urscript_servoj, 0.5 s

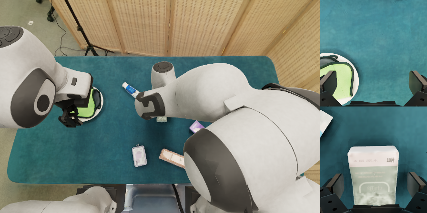R joints 27 22 1 -133 7 146 -25, 418 -25 26, -18 -1 -98, 2 -100 1, 74. L joints 0 -40 0 -154 0 112 44, 323 249 301, -3 0 -100, -100 -2 3, 85. Camera 128 -23 853, 37 1 -93, 4 -100 0
servoj([0.4673, 0.3887, 0.0088, -2.3240, 0.1209, 2.5414, -0.4402]) # right
rq_move(34) # right
servoj([0.0042, -0.6978, -0.0059, -2.6924, -0.0055, 1.9596, 0.7706]) # left
rq_move(0) # left

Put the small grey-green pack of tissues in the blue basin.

servoj([0.4639, 0.4011, 0.0135, -2.3257, 0.1314, 2.5617, -0.4502]) # right
rq_move(195) # right
